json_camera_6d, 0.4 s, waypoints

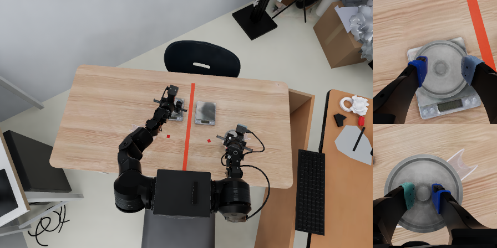R 228 66 1111, 22 -27 94, 92 38 -11, 17. L -62 -115 1186, 21 -39 90, 95 32 -8, 39. Camera 1182, 1 -30 -96
{"right": {"position": [0.228, 0.066, 1.111], "rotation": [0.326, -0.886, -0.330, 0.919, 0.379, -0.108], "gripper": 0.017}, "left": {"position": [-0.062, -0.115, 1.186], "rotation": [0.251, -0.867, -0.430, 0.945, 0.315, -0.084], "gripper": 0.039}}

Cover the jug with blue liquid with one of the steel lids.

{"right": {"position": [0.228, 0.066, 1.111], "rotation": [0.323, -0.890, -0.322, 0.923, 0.372, -0.100], "gripper": 0.036}, "left": {"position": [-0.062, -0.112, 1.203], "rotation": [0.253, -0.870, -0.423, 0.945, 0.317, -0.085], "gripper": 0.032}}
